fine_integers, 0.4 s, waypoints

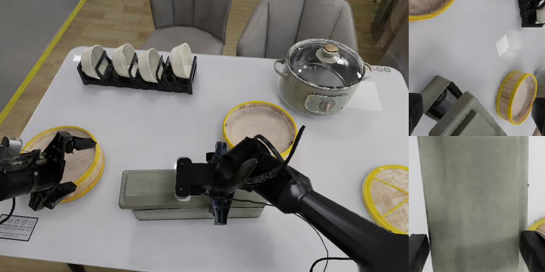R 299 -7 145, 24 22 -95, 96 6 25, 72. L 297 270 214, 62 -32 -72, 59 -42 69, 89. Camera 13 -6 734, 59 4 -81, 7 -100 0
29945,-745,14538,20720,22695,5061,7238,29661,27034,21366,21500,11691,5622,8862

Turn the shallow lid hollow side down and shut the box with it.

30463,-1513,14973,20364,22492,5181,3134,30041,27964,20479,21636,12083,5576,8942
